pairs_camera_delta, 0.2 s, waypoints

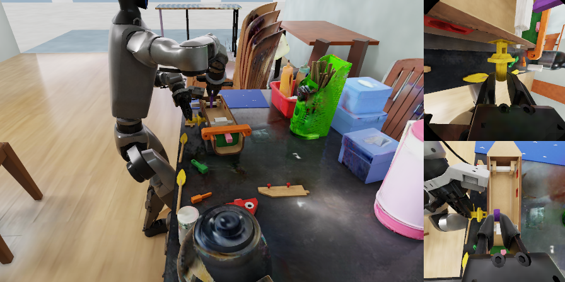R 0 -156 897, -12 46 88, 98 -7 17, 9. L -77 -79 934, 37 91 -17, 13 -24 -96, 18. Camera 519, 0 -84 -54

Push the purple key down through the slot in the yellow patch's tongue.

R: position x=-6 y=+5 z=-1 rotation rx=-0.9 ry=-1.1 rz=+2.3 grip=-9 | L: position x=+5 y=+0 z=+2 rotation rx=+0.4 ry=-0.2 rz=-0.2 grip=-18
